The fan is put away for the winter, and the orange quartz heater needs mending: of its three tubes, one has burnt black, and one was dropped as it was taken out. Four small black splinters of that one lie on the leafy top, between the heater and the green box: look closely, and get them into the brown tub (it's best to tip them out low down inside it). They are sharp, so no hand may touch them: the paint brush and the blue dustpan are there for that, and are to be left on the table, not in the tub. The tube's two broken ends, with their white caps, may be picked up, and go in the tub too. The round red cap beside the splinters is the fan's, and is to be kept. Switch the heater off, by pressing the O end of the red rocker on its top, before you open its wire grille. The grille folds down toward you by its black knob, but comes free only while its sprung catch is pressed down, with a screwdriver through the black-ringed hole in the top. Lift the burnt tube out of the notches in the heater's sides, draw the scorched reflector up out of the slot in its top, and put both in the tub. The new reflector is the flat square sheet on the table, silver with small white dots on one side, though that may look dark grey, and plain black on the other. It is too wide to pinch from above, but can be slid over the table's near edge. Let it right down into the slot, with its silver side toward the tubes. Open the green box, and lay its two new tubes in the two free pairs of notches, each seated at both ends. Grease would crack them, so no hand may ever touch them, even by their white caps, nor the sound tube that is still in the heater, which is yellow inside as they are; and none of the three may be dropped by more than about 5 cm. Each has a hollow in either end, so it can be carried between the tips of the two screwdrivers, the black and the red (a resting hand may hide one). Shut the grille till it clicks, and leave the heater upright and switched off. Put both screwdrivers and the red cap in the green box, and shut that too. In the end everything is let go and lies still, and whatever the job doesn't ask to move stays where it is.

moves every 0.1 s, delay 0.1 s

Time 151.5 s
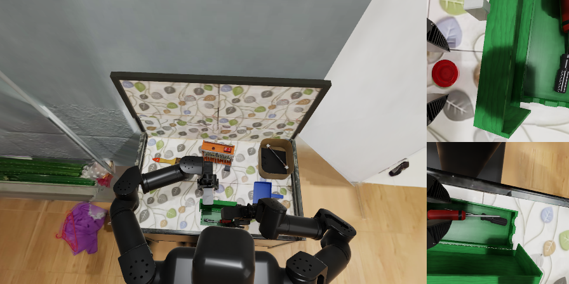C564 R516798297455589495491502600021e616742271 L491809338499600500400499498055e417727306

R541463502502500501539 L499505498500500500460
R549466500501501500530 L499501499500500500460
R548466500501501500512 L498501499499499500465
R547468501 L498501499499499500465
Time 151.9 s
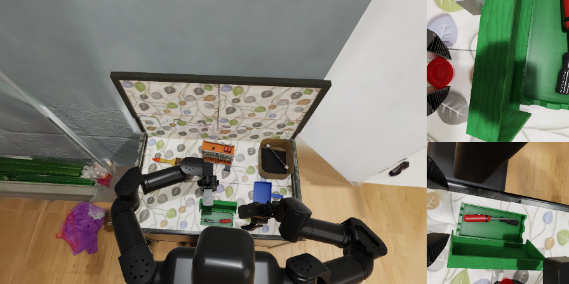C564 R532783296454589495491501600058e629726260 L491811337500600500400500498035e418728306

R546469501 L499501499500500501465
R537477501 L499492500
R527483503 L499483500
R513492501 L500467502
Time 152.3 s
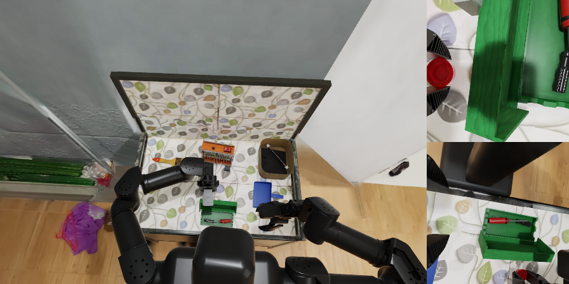C564 R548772294454589496491500600059e637702243 L491810337499600499400499498035e417727306

R505497502 L499457503
L500452504
L500452503
L500462503
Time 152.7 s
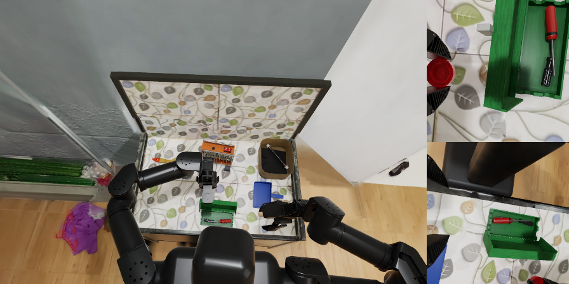C564 R551771295455589496492500600059e637697240 L491793337498600499400498498035e415722307

L500472503
L499486501
L499494502
hold
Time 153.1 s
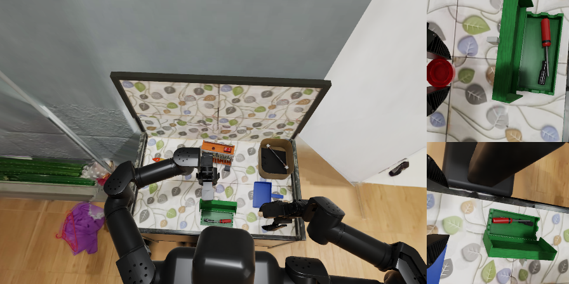C564 R550770295455589496492500600059e637697240 L491784337499600500400499498035e414717307

hold
L503497490
L506494480500501500490
L513490464500504499490
L517488454500504499490
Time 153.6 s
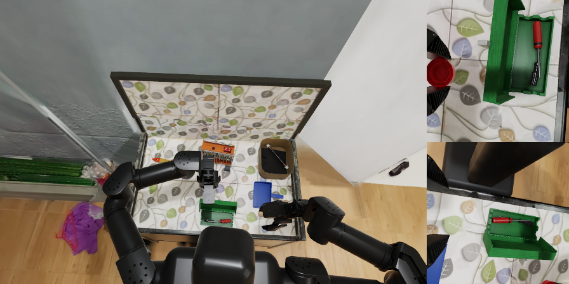C564 R550770295455589496492500600059e637697240 L493782332499600500400499499035e413717307

L518490447500504499490e500490502
L516494447499504500490e503488504
L510501454500503501490
L508508460
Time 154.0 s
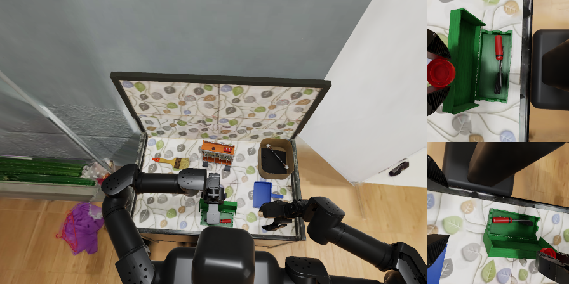C564 R550770295455589496492500600059e637697240 L499779312500600500400500503036e413715307

L504523473
L502535484e505507501
L500544492e505509500
L498546499
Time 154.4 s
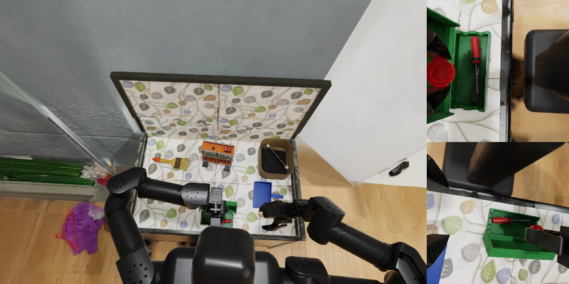C564 R550770295455589496492500600059e637697240 L501789303501600500400500504036e415718307

L498542499
L498535497
L499529498
L499527498
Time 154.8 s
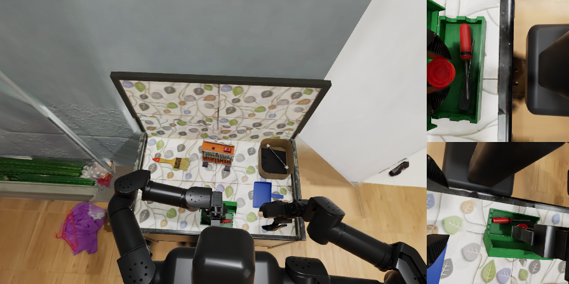C564 R550770295455589496492500600059e637697240 L501804304500600501400500504036e417723307

L500516498499500500514
L499507498499500500509
L500502499500500500507
hold
